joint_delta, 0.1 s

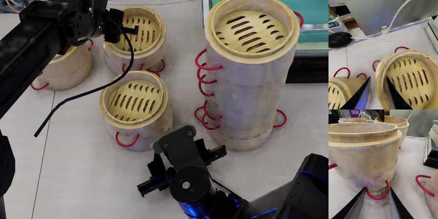R joints 58 124 49 55 30 9, 337 70 24, 85 43 -29, 45 -89 1, 41. L joints -11 125 104 -27 -3 5, 572 198 106, 67 -8 -74, -22 -97 -10, 30. Camera 1 0 725, 50 10 -86, 3 -100 -9

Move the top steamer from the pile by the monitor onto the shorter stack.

R500500500500500500490 L499504498505501500470
